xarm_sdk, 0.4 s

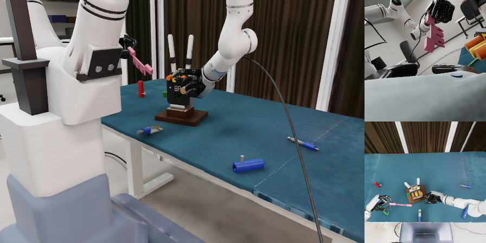R 355 -11 191, -31 93 19, 74 36 -56, 20, tips -9 99 118, -26 115 147, -24 69 86, -40 74 73, -55 78 62. L 334 187 260, -9 -96 -26, 94 -17 30, 11, tips -13 98 114, 3 112 147, 10 72 83, 28 75 80, 45 79 71. Camera -314 -648 377, 70 63 -35, 67 -74 0
right.set_servo_cartesian([355.5, -11.0, 191.4, -71.5, -53.6, 3.3])
right.set_gripper_position(159)
right.move_thumb(-8.8, 99.2, 117.6)
right.move_index(-25.5, 115.4, 146.9)
right.move_middle(-23.9, 68.8, 86.0)
right.move_ring(-39.5, 74.4, 73.4)
right.move_little(-55.3, 77.5, 62.0)
left.set_servo_cartesian([334.5, 187.4, 260.2, 131.0, 67.0, 33.4])
left.set_gripper_position(90)
left.move_thumb(-13.2, 98.1, 113.7)
left.move_index(3.1, 112.4, 147.4)
left.move_middle(10.2, 72.4, 83.2)
left.move_ring(28.4, 75.2, 79.9)
left.move_little(45.0, 79.5, 70.7)

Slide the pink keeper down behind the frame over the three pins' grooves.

right.set_servo_cartesian([359.5, -4.4, 187.4, -65.0, -46.0, -10.8])
right.set_gripper_position(101)
right.move_thumb(-8.5, 99.7, 116.6)
right.move_index(-25.5, 114.2, 146.5)
left.set_servo_cartesian([358.6, 229.1, 259.2, 111.5, 74.8, 21.1])
left.set_gripper_position(0)
left.move_thumb(-13.2, 98.0, 113.7)
left.move_index(3.0, 112.3, 147.4)
